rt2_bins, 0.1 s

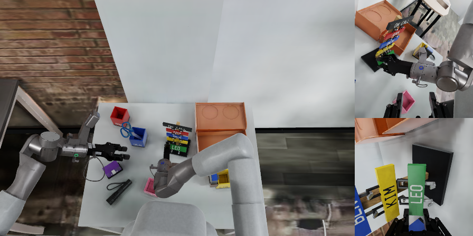R 442 34 70, 79 2 -62, -61 15 -78, 24. L 339 180 269, 7 -88 -46, -76 -35 55, 47. Camera 15 -21 1214, 45 1 -89, 2 -100 0

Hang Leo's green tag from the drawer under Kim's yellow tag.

0 129 128 127 128 128 128 255 128 128 128 128 128 128 81
